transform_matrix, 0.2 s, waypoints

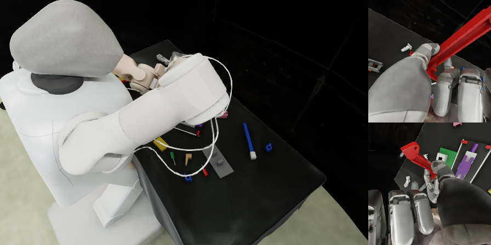R 461 13 276, 77 13 -62, 1 -98 -19, 49, tips -52 -68 201, -47 -126 200, -22 -78 97, -3 -80 91, 16 -85 80. L 495 49 172, 100 1 -3, 0 -95 -32, 20, tips -41 82 194, -41 112 195, -25 78 97, -3 80 93, 15 86 83. Camera -18 -594 950, 36 49 -79, 80 -61 -1
right matrix: 0.637 0.005 0.771 0.461 -0.144 -0.982 0.126 0.013 0.757 -0.191 -0.625 0.276; gripper: 0.049; thumb: -0.052 -0.068 0.201; index: -0.047 -0.126 0.200; middle: -0.022 -0.078 0.097; ring: -0.003 -0.080 0.091; little: 0.016 -0.085 0.080
left matrix: 0.032 0.003 0.999 0.495 -0.324 -0.946 0.014 0.049 0.945 -0.325 -0.029 0.172; gripper: 0.020; thumb: -0.041 0.082 0.194; index: -0.041 0.112 0.195; middle: -0.025 0.078 0.097; ring: -0.003 0.080 0.093; little: 0.015 0.086 0.083

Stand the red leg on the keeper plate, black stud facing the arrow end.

right matrix: 0.638 0.004 0.770 0.461 -0.146 -0.981 0.126 0.013 0.756 -0.192 -0.626 0.276; gripper: 0.052
left matrix: 0.106 0.000 0.994 0.480 -0.208 -0.978 0.022 0.037 0.972 -0.209 -0.104 0.184; gripper: 0.003
